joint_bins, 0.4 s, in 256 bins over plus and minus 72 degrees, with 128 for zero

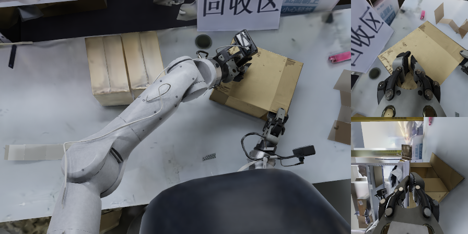R joints -105 -66 64 -109 7 -13 -65, 368 -314 112, 84 -54 0, 0 -1 -100, 2. L joints 22 -94 -17 -51 38 -18 -22, 519 -225 147, 30 -81 -50, -94 -34 0, 0. Camera 191 34 969, 22 -3 -97, -12 -99 0

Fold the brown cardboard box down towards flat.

128 128 128 128 128 128 128 0 128 128 128 128 128 128 128 0
